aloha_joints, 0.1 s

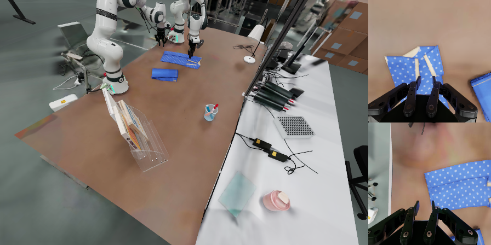R joints 89 29 0 -102 2 132 -8, 7 127 115, 0 0 -100, 99 12 0, 40. L joints -16 14 -31 -137 13 147 -57, 337 162 87, 0 0 -100, -1 -100 0, 35. Camera 857 -1154 869, -20 55 -81, 89 45 9
[-0.277, 0.248, -0.543, -2.387, 0.228, 2.573, -0.993, 0.41, 1.560, 0.513, -0.003, -1.780, 0.036, 2.296, -0.147, 0.48]

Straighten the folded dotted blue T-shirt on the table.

[-0.307, 0.279, -0.519, -2.367, 0.249, 2.582, -1.133, 0.47, 1.560, 0.513, -0.003, -1.780, 0.036, 2.296, -0.147, 0.47]
